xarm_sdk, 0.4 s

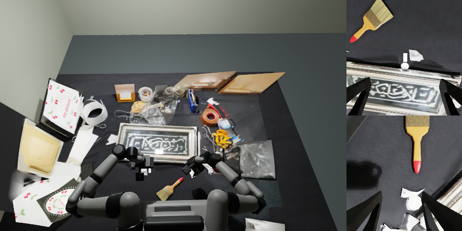R 360 -122 156, -26 29 -92, 79 62 -2, 53. L 355 166 275, -3 -4 -100, -2 100 -4, 89. Camera -85 10 1462, 56 -2 -83, -3 -100 1
right.set_servo_cartesian([359.5, -121.8, 155.6, -178.5, -23.0, 127.6])
right.set_gripper_position(497)
left.set_servo_cartesian([355.0, 166.0, 275.5, -177.9, -1.8, -178.6])
left.set_gripper_position(844)

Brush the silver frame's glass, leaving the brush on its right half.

right.set_servo_cartesian([362.3, -88.8, 100.3, -179.2, -34.6, 123.3])
right.set_gripper_position(508)
